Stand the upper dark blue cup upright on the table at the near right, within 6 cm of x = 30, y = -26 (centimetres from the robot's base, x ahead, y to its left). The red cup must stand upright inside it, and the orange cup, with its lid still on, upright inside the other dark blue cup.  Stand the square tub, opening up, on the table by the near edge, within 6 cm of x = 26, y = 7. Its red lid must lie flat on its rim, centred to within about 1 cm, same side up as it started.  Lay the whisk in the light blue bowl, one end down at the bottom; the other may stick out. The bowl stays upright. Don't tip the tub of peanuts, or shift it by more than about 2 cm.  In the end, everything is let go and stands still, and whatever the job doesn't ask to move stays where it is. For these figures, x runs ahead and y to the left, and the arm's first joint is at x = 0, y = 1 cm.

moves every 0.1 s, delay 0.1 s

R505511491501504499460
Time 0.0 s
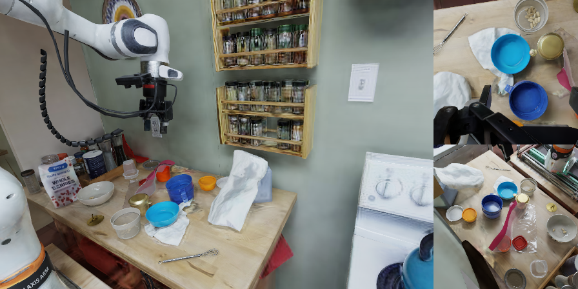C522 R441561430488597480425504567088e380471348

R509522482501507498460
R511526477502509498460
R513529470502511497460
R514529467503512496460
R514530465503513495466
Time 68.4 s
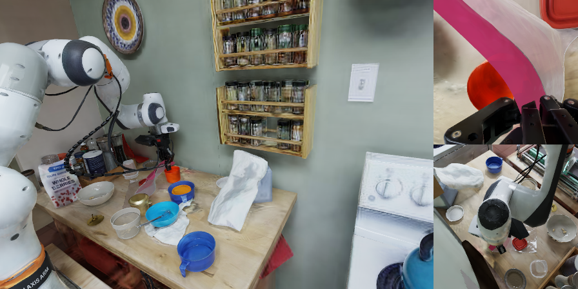C522 R431626495507599491434511574004e400499400

R500466500
R499446500
R498432498
R496447497
R494468498
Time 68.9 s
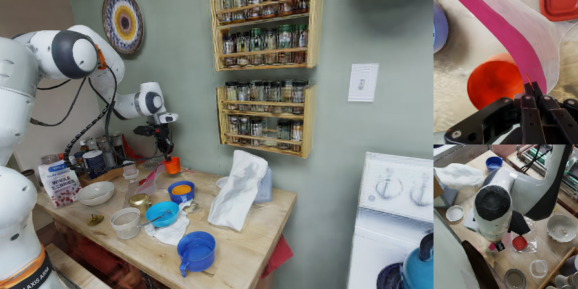C522 R432612495510599492434512574004e398494397

R492489499499500503496
R491503500498499504496
R492507500498499504496
R493505501499499504496
R496503503499499503496
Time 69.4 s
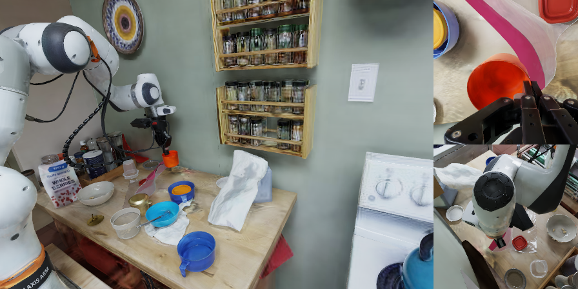C522 R431606494510599492435513575004e397491394

R499501504
R502499504
R503498504
R503499504
R502499502
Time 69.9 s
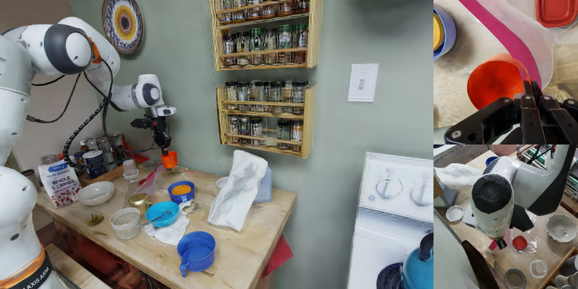C522 R430606495508599491434512574004e397492395

hold
hold
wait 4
R504490488
R507479477
R511479463
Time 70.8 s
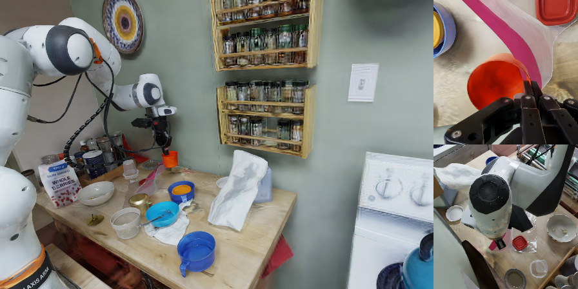C522 R431606495507599491434512574004e397492394

R513481451
R513486442
R507492453
R507494453
R507496453503500499496
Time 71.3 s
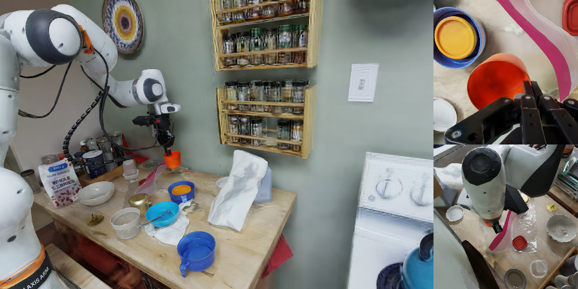C522 R437601482507599489434513574004e397486386

R510496448503500498496
R508496457503500498496
R509495454503500498496
R509494452503499499496
R511494448503499499496
